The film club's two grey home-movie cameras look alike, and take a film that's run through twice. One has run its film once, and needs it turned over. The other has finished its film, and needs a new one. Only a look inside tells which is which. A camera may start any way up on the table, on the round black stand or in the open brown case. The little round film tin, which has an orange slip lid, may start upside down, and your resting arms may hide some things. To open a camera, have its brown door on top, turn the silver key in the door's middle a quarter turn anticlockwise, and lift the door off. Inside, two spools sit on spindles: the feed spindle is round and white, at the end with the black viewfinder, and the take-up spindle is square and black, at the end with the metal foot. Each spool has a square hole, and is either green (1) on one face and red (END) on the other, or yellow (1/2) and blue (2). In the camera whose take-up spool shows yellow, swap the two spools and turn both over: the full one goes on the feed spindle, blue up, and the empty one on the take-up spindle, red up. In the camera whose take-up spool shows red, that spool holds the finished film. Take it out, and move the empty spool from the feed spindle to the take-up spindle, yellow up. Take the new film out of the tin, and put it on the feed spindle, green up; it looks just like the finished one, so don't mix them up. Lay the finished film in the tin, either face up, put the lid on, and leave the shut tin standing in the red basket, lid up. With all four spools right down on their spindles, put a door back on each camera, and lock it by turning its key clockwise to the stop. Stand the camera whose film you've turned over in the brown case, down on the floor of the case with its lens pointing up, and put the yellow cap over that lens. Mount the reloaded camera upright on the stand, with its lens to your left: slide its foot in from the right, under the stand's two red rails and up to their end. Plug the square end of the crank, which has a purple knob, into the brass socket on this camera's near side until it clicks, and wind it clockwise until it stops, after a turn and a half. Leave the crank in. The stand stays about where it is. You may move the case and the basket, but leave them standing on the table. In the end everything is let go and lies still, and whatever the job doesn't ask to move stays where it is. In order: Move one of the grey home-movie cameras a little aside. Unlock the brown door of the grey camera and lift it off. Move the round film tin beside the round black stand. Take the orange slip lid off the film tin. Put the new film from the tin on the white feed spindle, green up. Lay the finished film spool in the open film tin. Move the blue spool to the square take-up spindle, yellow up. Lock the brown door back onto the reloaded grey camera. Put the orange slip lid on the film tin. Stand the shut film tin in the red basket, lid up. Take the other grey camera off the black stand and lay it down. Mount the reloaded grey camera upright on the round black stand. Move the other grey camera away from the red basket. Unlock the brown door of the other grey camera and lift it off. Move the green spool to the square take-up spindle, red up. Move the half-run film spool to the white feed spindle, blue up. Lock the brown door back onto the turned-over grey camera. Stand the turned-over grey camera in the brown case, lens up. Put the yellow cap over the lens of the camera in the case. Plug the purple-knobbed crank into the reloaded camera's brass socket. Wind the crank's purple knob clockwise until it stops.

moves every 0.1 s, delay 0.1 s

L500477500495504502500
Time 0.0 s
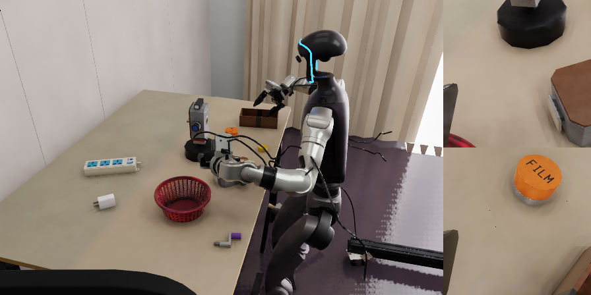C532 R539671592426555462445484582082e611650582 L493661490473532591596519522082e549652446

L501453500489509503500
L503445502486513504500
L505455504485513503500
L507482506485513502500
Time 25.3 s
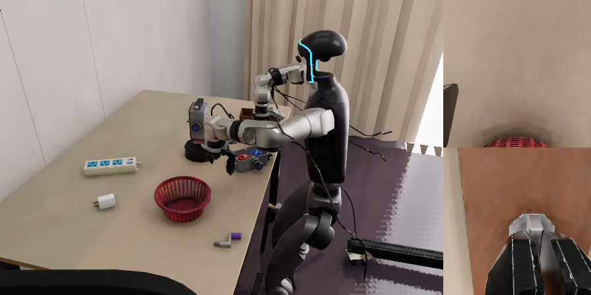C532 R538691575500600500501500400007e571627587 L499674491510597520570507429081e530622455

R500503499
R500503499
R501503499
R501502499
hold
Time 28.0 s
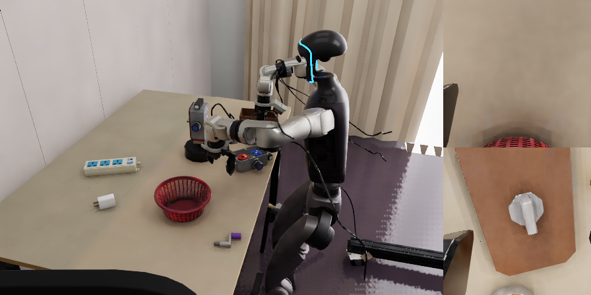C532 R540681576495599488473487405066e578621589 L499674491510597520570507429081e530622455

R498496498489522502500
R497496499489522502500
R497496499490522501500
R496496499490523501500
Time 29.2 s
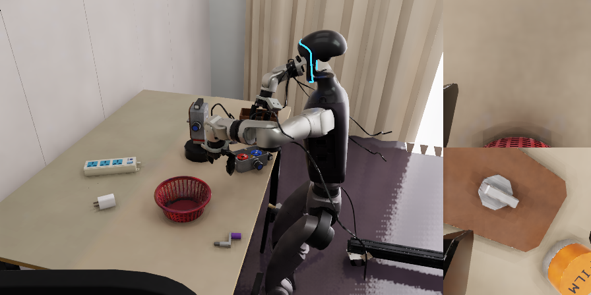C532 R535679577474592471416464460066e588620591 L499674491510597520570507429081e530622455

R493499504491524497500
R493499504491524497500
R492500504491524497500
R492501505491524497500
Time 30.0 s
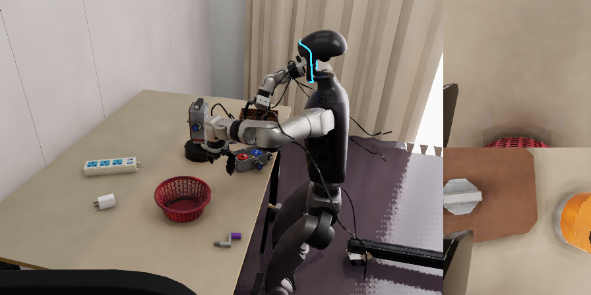C532 R530680581465590472406469516066e588620591 L499674491510597520570507429081e530622455

R486499504491523496500
R485497505491523496500
R486500506490523495500
R486500507491523496500
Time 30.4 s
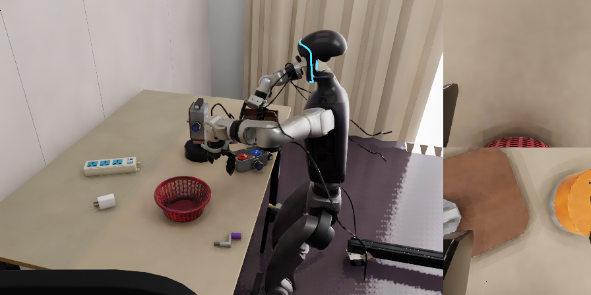C532 R526681582464589473413477543066e586623591 L499674491510597520570507429081e530622455

R484500507491522496500
R483500508491522495500
R483500507491521495500
R485500507492519495500
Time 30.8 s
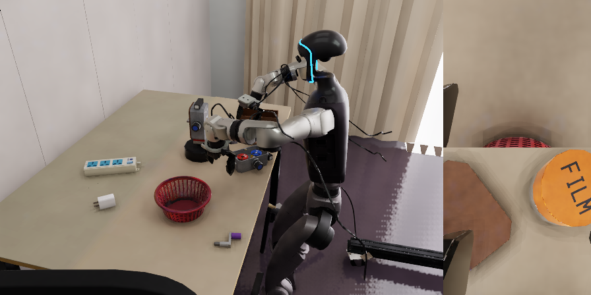C532 R522682583463589473423486563066e582624590 L499674491510597520570507429081e530622455

R488500506493516496500
R492499504496510498500
R493498504496508499500
R492497503496507499500
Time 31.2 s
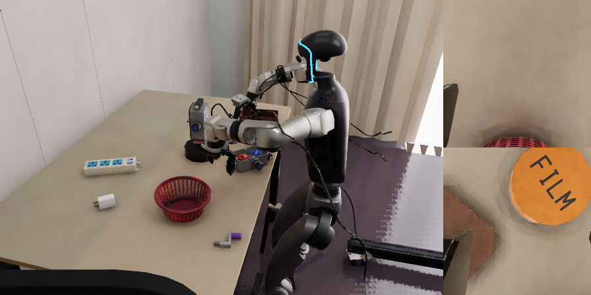C532 R519683586463589474435495576066e577626589 L499674491510597520570507429081e530622455

R489498502495509499500
R490498503495509499500
R491498503496509499500
R493497502497506499500
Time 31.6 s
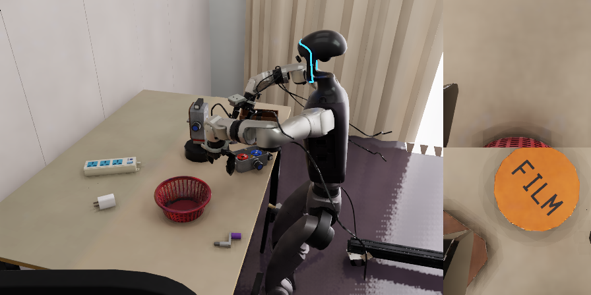C532 R516684587463589474443499582066e574627588 L499674491510597520570507429081e530622455

R495496500498503500500
R497496499
R498496499
R498496499
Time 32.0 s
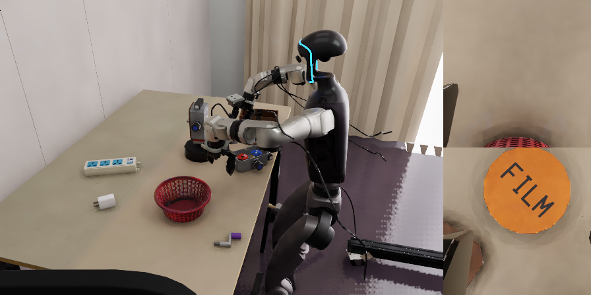C532 R516684587463589474445501583066e573627587 L499674491510597520570507429081e530622455

R498496499
R498497499
R499497500
R499499500
hold
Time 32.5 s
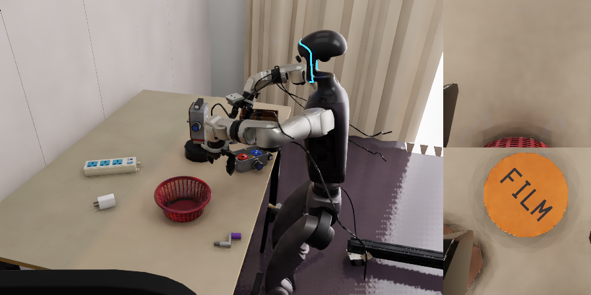C532 R515683587462589474445501583066e573628587 L499674491510597520570507429081e530622455

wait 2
R497509496
R495517494
R494521493
R496518497
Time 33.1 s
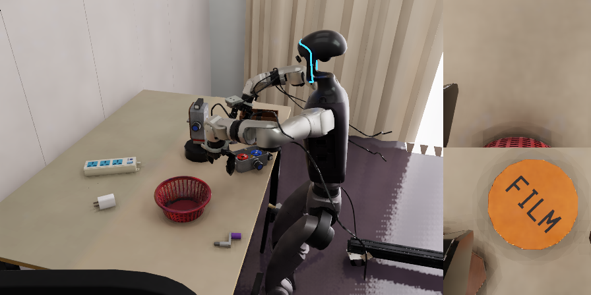C532 R514687584462589473444502583066e571629586 L499674491510597520570507429081e530622455

R496514498
R496512499
R496511499
R497511500
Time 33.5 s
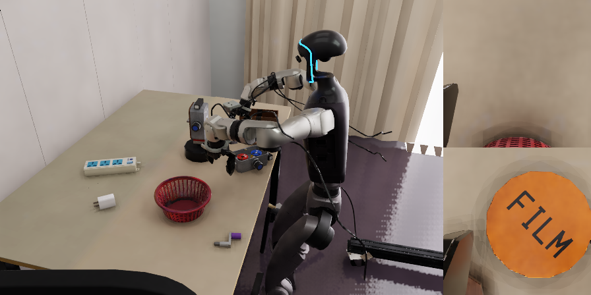C532 R511690583461588472445502583066e569632585 L499674491510597520570507429081e530622455

R498511500
R498511500
R499510501
R501507502
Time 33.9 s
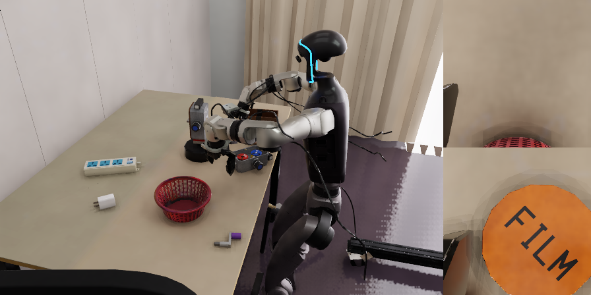C532 R510692582461588472445502583066e568634584 L499674491510597520570507429081e530622455

R503505502
R503505502
R503505502
R503505502
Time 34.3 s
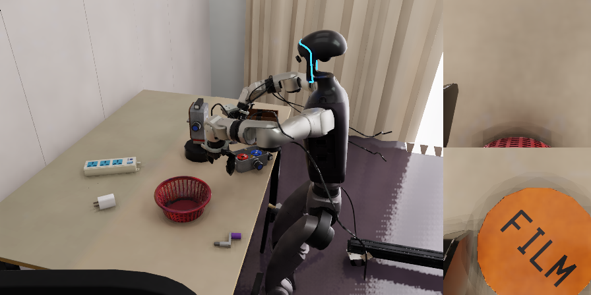C532 R509693582461588473445502584066e567634583 L499674491510597520570507429081e530622455

R503503501
R502502500
hold
hold
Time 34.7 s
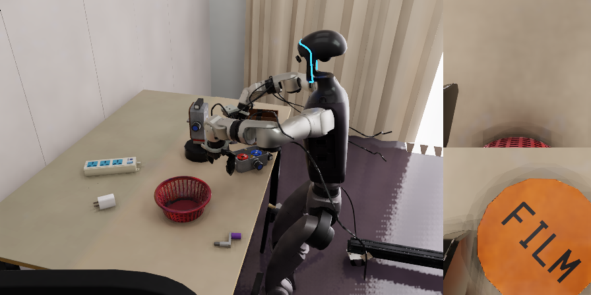C532 R510694583462589473445501583066e567634583 L499674491510597520570507429081e531622455

hold
hold
R500500501500500501460 L511510496
R500500500500500501460 L522519492
R500499500500500501460 L520517494
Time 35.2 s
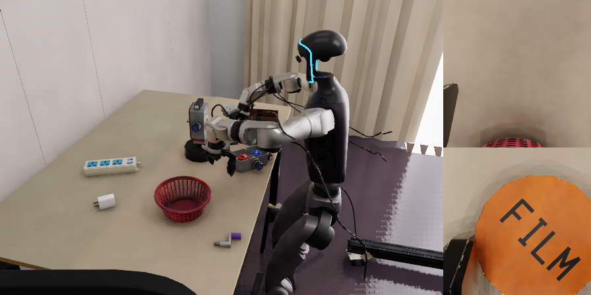C532 R510694583462588473445501583054e567634583 L502677489510597520571507430081e532621453

R500500500500501500460 L522500495
R500500500500501500460 L524484493
L521484494
R499492499 L513492501
